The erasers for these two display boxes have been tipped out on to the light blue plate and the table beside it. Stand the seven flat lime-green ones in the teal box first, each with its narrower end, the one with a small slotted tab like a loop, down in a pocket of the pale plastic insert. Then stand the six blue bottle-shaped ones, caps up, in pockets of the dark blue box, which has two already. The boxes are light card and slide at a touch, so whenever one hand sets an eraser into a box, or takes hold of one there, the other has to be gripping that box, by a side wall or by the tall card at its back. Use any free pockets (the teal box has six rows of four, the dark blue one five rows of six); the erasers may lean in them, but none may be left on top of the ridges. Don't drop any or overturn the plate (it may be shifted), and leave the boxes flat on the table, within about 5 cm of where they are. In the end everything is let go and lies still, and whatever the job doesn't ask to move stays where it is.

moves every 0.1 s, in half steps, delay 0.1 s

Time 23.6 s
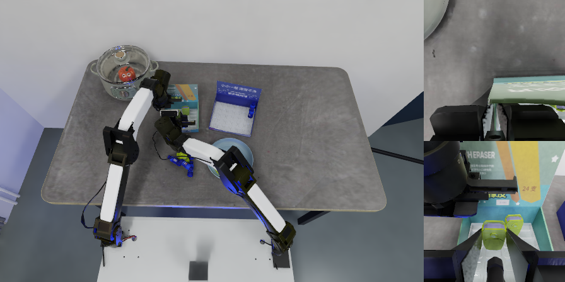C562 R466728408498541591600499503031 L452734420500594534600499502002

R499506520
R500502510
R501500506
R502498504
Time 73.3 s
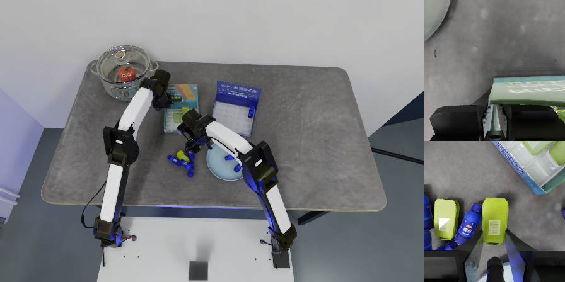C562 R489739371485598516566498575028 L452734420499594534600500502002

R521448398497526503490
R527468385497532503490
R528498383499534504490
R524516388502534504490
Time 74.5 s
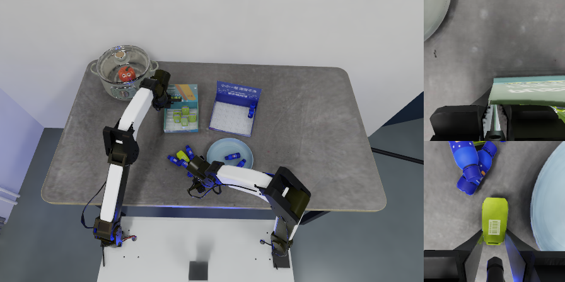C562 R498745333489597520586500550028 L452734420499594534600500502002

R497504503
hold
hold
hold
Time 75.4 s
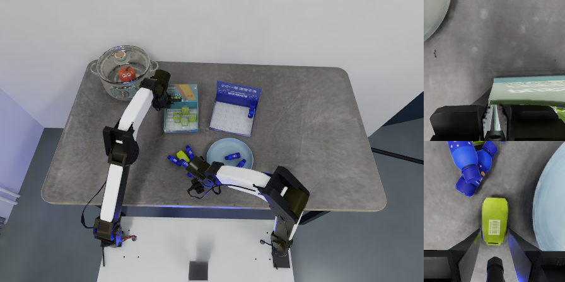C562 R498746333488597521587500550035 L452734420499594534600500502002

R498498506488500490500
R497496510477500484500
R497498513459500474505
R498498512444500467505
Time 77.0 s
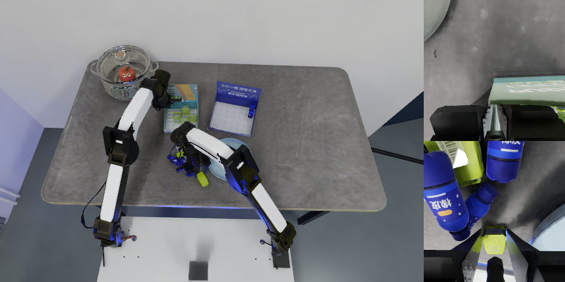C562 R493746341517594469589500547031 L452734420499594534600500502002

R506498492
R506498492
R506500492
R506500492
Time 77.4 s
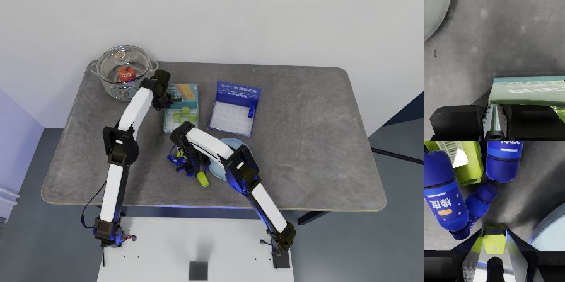C562 R493746341517593469588499547031 L452734420499594534600500502002

R505500494
R502498494
R502500494
R502500494
R504500495
R504500495
R502500494
R502500494
R502498494
R502498494
R504492495497498500490
R502484494499498502490
R502464504509498505490
R499446514521498509490
R490430541546496517490
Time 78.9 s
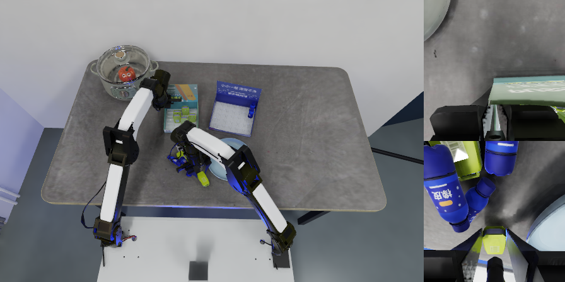C562 R494742342516595472588499547031 L452734420499594534600500502002

R484426561565496519490
R475426591586502524490
R471430608599508527490
R468440621604518533490
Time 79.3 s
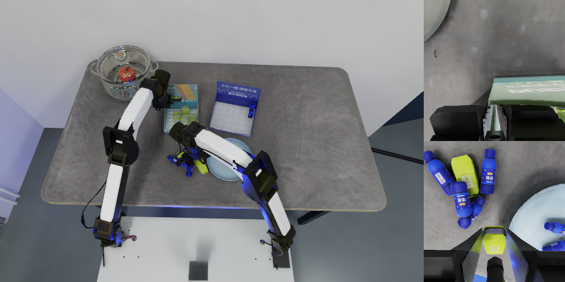C562 R491730353505599514588489547031 L452734420499594534600500502002

R466446624606524537490
R465456626601532544490
R466458624597538545490
R471466621578534543490
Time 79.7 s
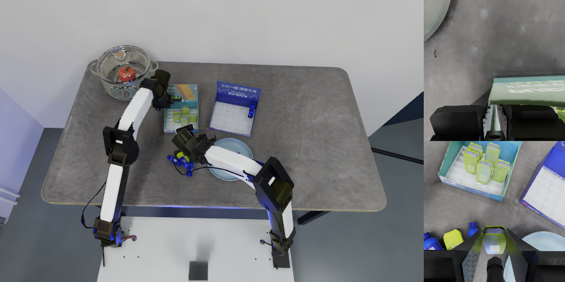C562 R487724374494572570596484524031 L452734420499594534600500502002

R478480616561530536490
R489496596535520523490
R494502577520512514490
R495500547512504507490
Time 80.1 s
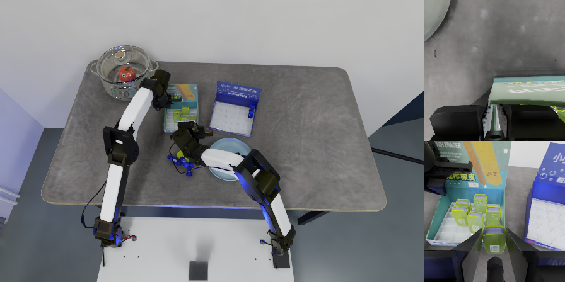C562 R484724393497545589600497505031 L452734420499594534600500502002

R499504527507500503490
R498500512
R497496507
R496496505
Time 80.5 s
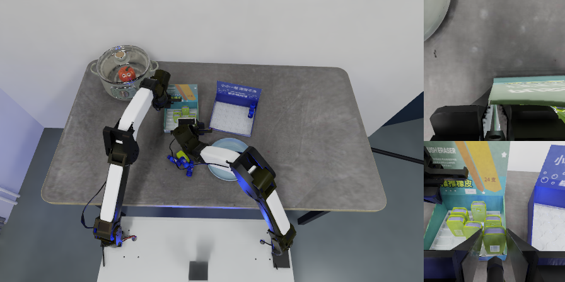C562 R484725397498542591600498503031 L452734420499594534600500502002

R496496505
R496496505
R497496503
R497496503
R497496503
R497496503
R497498503
R497498503
hold
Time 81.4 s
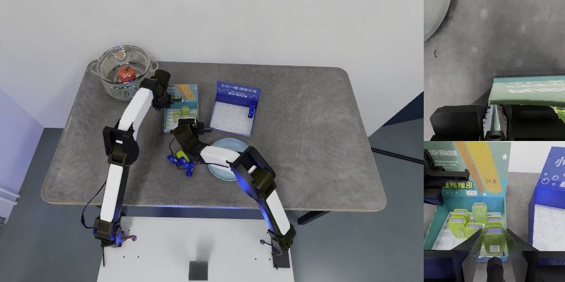C562 R483725397497541591600499504031 L452734420499594534600500502002

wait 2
R500500503499500502490
R499500504
R501502506495502503490
R501504506493502505490
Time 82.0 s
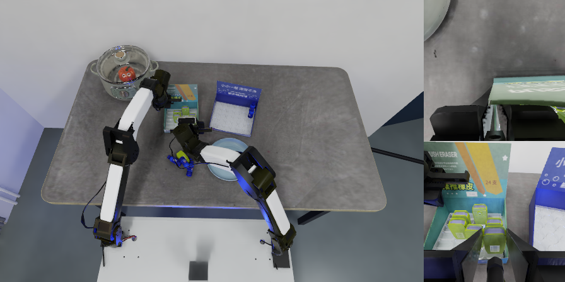C562 R483725398497541591600499504031 L452734420499594534600500502002

R501508506493502505490
R499510504493500505490
R500518503
R500520500
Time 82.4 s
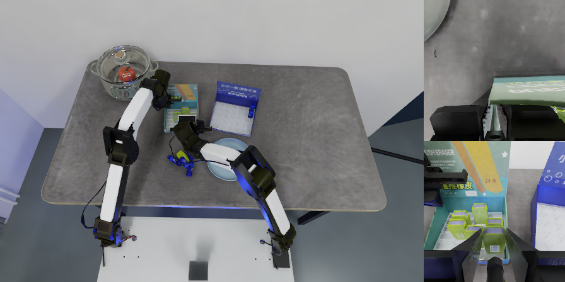C562 R483725399496544590600502503031 L452734420499594534600500502002

R500522500
R501522498
R501524498
R500524500
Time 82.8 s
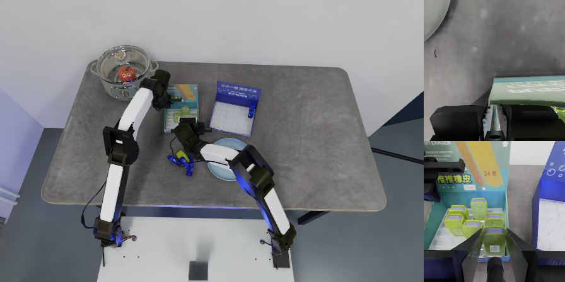C562 R483729399496545589600502504031 L452734420499594534600500502002

R500518500
R500514500
R500508500
R501506498
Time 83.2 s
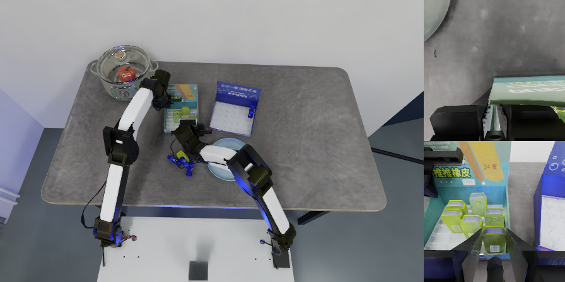C562 R483732399496545589600502504031 L452734420499594534600500502002

R501506498
R501504498
R501506498
R501506498
R501506498
R501506498
R501506498
R501504498
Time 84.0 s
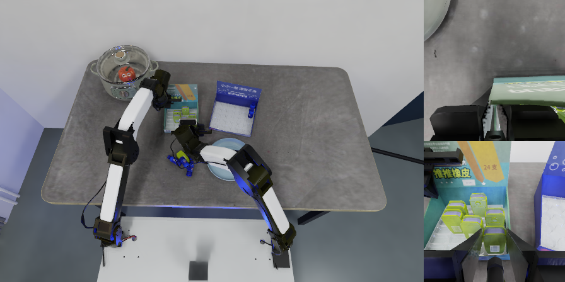C562 R483732399496545589600503504031 L452734420499594534600500502002

R501504498
R501504498
R501504498
R501504498498500499514
R501504498498500499506
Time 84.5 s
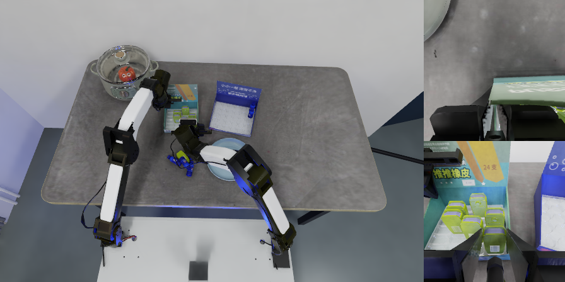C562 R483732399496545589600503503032 L452734420499594534600500502002

R501504498
hold
hold
hold
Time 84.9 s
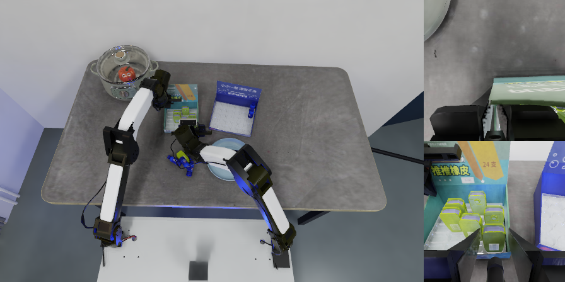C562 R483733399496545589600502503037 L452734420499594534600500502002

hold
R500496500502500501507
R500494500502500501507
R499484492502500501506
R500474484
R499460463501498498500
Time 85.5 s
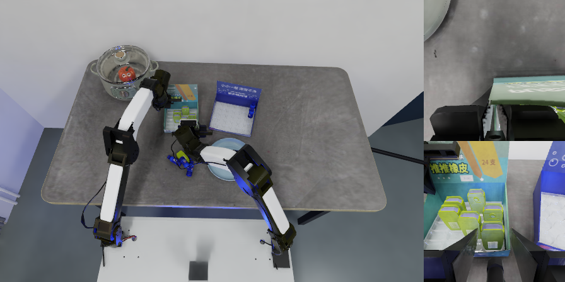C562 R484733398496546589600502503044 L452734420499594534600500502002

R499452445501496493500
R499458432497486475500
R500468430494476459500
R501480442491458436500
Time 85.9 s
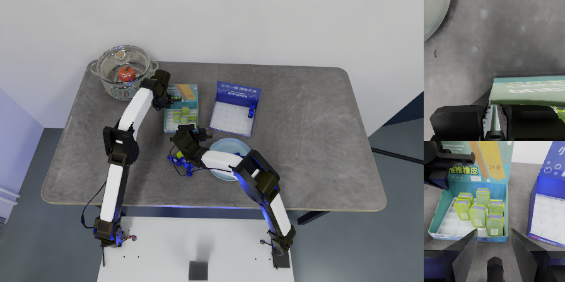C562 R483727388494548588599494510045 L452734420499594534600500502002

R499486453489446419500
R496492461487434412494
R492494462486428409494
R491490464488424413494
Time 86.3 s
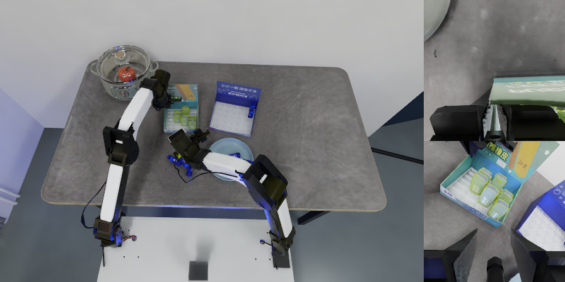C562 R483726379491559580577453543041 L452734420499594534600500502002

R491490464489420416500
R489490463488416420500
R489490463488414423500
R490492461488412426500
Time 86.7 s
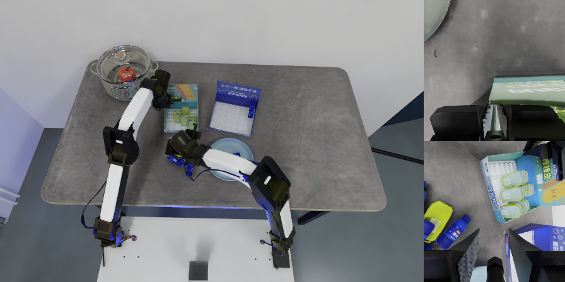C562 R482726373488572569516433573037 L452734420499594534600500502002

R492494460488408429500
R493496458489404431495
R491500457486402435495
R490502456485398439500
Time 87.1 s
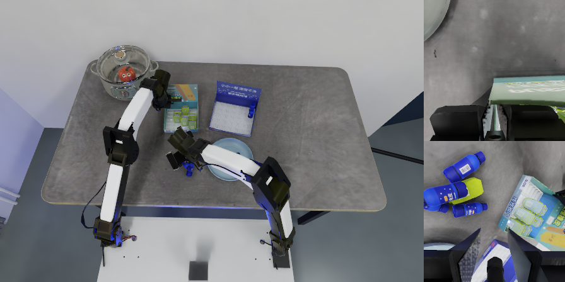C562 R482725366487582555449447567034 L452734420499594534600500502002

R491508454483396442500
R492510452482394446500
R494510454484392451500
R494508454481390456500
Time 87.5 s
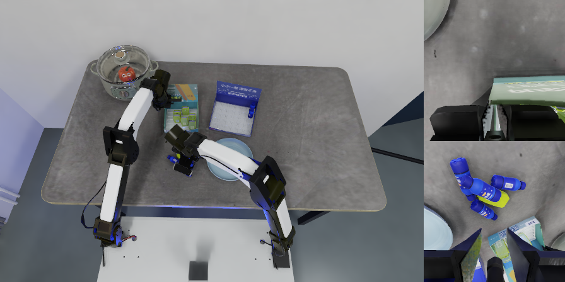C562 R480726360488592538406477524033 L452734420500594534600500502002

R495508452480390461500
R498508455481400469500
R502508460482410475500
R501506470485434483500
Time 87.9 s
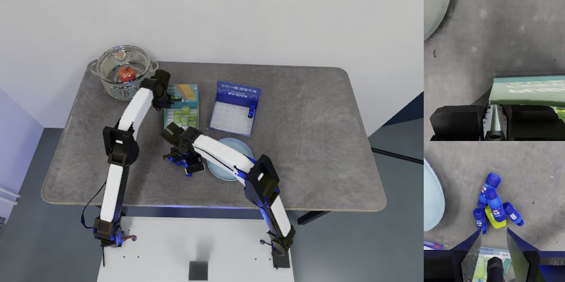C562 R479727354489597521407497464033 L452734420500594534600500502002

R503504477489454488500
R504502485492476494500
R505500491495488496500
R505500494497496497500
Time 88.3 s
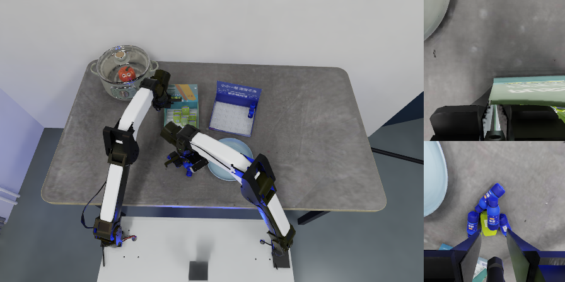C562 R479727351490599513418500442033 L452734420500594534600500502002

R505500494
R505500494
R505500494
R505500494
R505500494
R504500495
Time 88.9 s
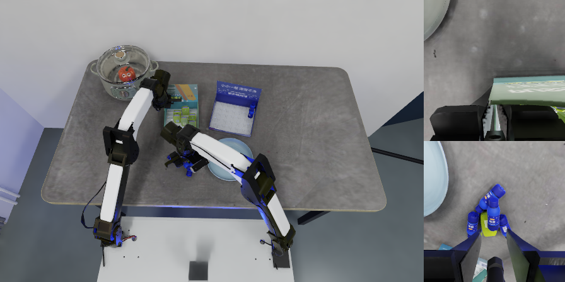C562 R479727351491599513419500442033 L452734420500594534600500502002

hold
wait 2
R499510502
R496520505
R494542511501500498500
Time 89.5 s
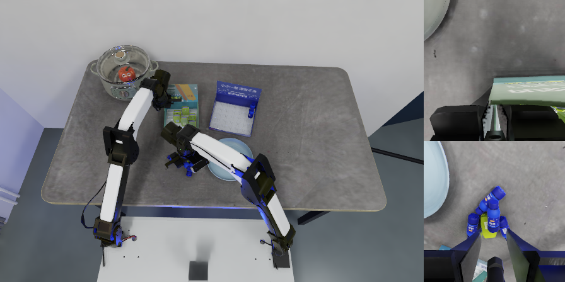C562 R479728351491599512419500441033 L452734420500594534600500502002

R491558514
R491558514
R493550512
R495532509
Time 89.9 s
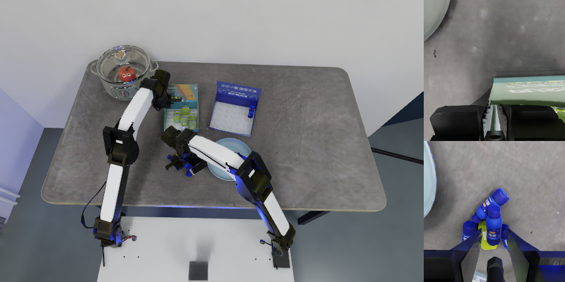C562 R478738352492599511419500441033 L452734420500594534600500502002

R497522507
R498510506
R499506504
R500504503503500500484
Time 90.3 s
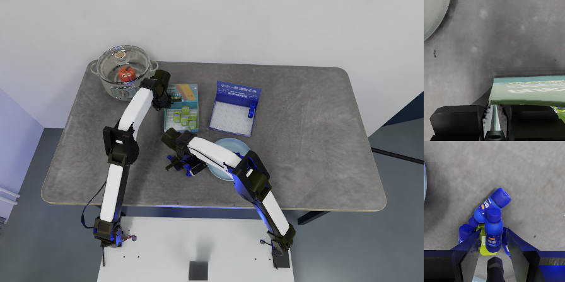C562 R478741353492599512419500441033 L452734420500594534600500502002

R500504503503500500484
R502502501503500500483
R500498500501500498487
R500498500501500498488
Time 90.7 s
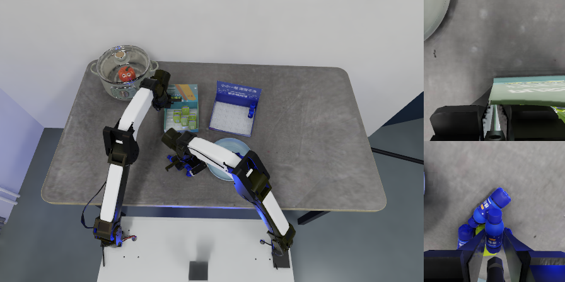C562 R477741353491599512419500441022 L452734420500594534600500502002

R502498501501500498488
hold
hold
R500490500
R498482499
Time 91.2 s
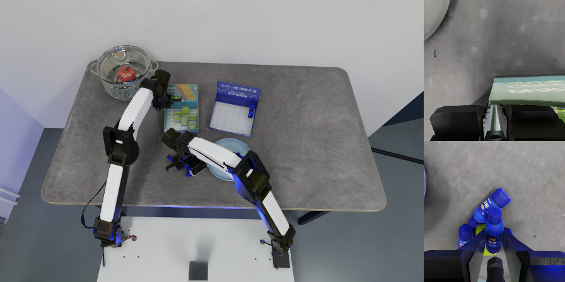C562 R478741353491599512419500441022 L452734420500594534600500502002

R481468482496502515490
R464460465492502529490
R442470450485502544490
R430488446481502552490
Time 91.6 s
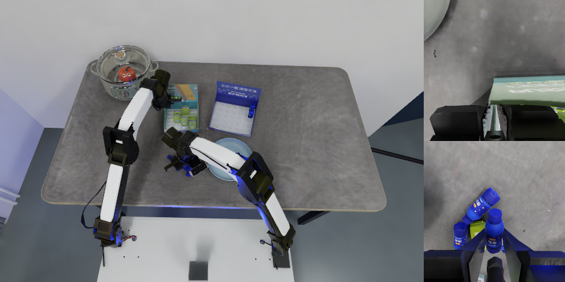C562 R476737350486598510419494442022 L452734420500594534600500502002

R444518457483502540490
R457532473490502528490
R475532490497502516490
R484530497500500510490
